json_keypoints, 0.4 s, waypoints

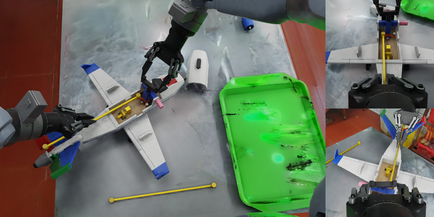R 509 -87 148, -28 62 -73, 88 47 6, 60. L 485 105 106, 13 -62 -77, -98 -21 0, 13. Camera 113 41 900, 38 -16 -91, -38 -92 0
{"right": {"points": [542.6, -161.5, 235.5, 474.1, -105.4, 145.3, 544.5, -68.2, 150.2]}, "left": {"points": [468.8, 179.4, 198.7, 468.9, 101.5, 106.0, 500.9, 108.3, 106.1]}}

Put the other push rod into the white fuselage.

{"right": {"points": [542.5, -161.6, 235.4, 492.0, -95.9, 146.5, 526.4, -77.8, 148.8]}, "left": {"points": [450.3, 190.4, 217.6, 447.8, 115.7, 122.3, 479.9, 121.4, 122.6]}}
